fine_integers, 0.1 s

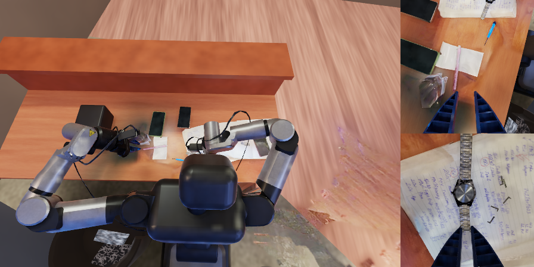R 287 -60 24, 8 3 -100, 100 -3 8, 12. L 274 296 159, 15 -47 -87, -95 -31 1, 23. Camera -33 -3 1025, 40 -1 -91, 2 -100 1
28687,-5958,2401,22240,21651,1217,1220,27416,29557,15920,22440,-16264,5899,2304

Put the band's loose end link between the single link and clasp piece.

28489,-6060,2202,22303,21669,1114,0,27416,29558,15926,22444,-16265,5904,2386
